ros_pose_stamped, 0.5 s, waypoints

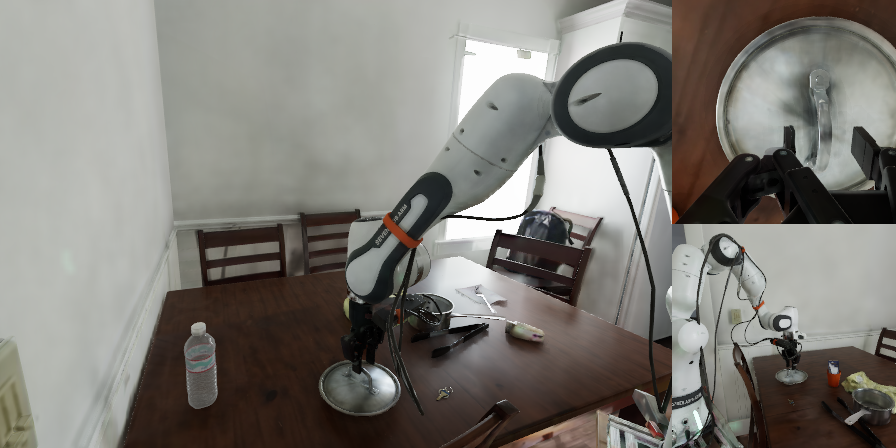R 537 -12 95, -3 0 -100, 10 99 0, 44. Camera 189 564 582, 59 -77 -23, -79 -61 3
pose: {position: {x: 0.5369, y: -0.0119, z: 0.0953}, orientation: {x: -0.050, y: -0.999, z: 0.001, w: 0.015}}
gripper: {position: 0.0436}

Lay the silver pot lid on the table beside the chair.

pose: {position: {x: 0.5418, y: -0.0087, z: 0.0742}, orientation: {x: -0.039, y: -0.999, z: -0.002, w: 0.000}}
gripper: {position: 0.0440}
